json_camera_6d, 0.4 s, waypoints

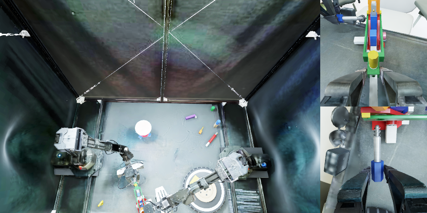R 1 532 1037, -26 49 83, -34 -85 40, 20. L -142 440 1087, 27 94 20, -94 30 -16, 19. Camera 1238, 2 -44 -90
{"right": {"position": [0.001, 0.532, 1.037], "rotation": [-0.903, 0.183, -0.389, -0.345, -0.850, 0.399], "gripper": 0.020}, "left": {"position": [-0.142, 0.440, 1.087], "rotation": [0.209, 0.148, -0.967, -0.939, 0.305, -0.156], "gripper": 0.019}}

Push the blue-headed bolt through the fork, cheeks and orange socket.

{"right": {"position": [-0.005, 0.533, 1.045], "rotation": [-0.906, 0.181, -0.383, -0.340, -0.851, 0.401], "gripper": 0.000}, "left": {"position": [-0.142, 0.440, 1.087], "rotation": [0.207, 0.147, -0.967, -0.940, 0.304, -0.155], "gripper": 0.000}}
